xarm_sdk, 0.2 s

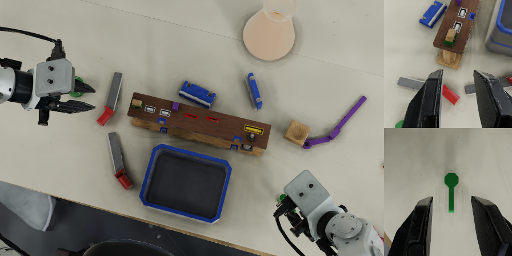R 223 -201 63, 31 39 -87, 78 -62 0, 30. L 313 179 142, 18 -74 -65, -97 -26 2, 24. Camera 102 -44 918, 25 6 -97, 22 -98 0
right.set_servo_cartesian([223.5, -200.5, 62.9, -179.7, -29.8, 51.5])
right.set_gripper_position(306)
left.set_servo_cartesian([313.1, 179.1, 142.3, 178.4, -49.7, -74.0])
left.set_gripper_position(241)

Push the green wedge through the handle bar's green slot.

right.set_servo_cartesian([224.8, -200.6, 61.8, -180.1, -29.9, 51.8])
right.set_gripper_position(292)
left.set_servo_cartesian([313.1, 179.0, 142.2, 178.4, -49.7, -73.9])
left.set_gripper_position(249)
